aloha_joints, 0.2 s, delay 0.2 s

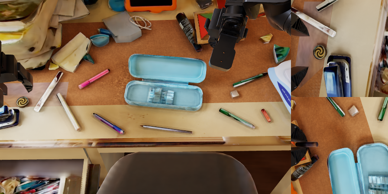R joints -90 -28 84 -60 32 -38 68, 635 -150 128, 36 1 -93, 27 96 11, 9. L joints -86 43 -70 -41 -74 -82 -32, 547 417 58, 17 3 -99, -14 99 0, 59. Camera -8 7 860, 54 5 -84, 1 -100 -5
[-1.499, 0.742, -1.225, -0.710, -1.283, -1.439, -0.564, 0.62, -1.565, -0.487, 1.469, -1.040, 0.554, -0.659, 1.182, 0.10]

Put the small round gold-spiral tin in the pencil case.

[-1.536, 0.758, -1.360, -0.730, -1.209, -1.388, -0.535, 0.63, -1.499, -0.435, 1.430, -1.393, 0.528, -0.447, 1.437, 0.06]
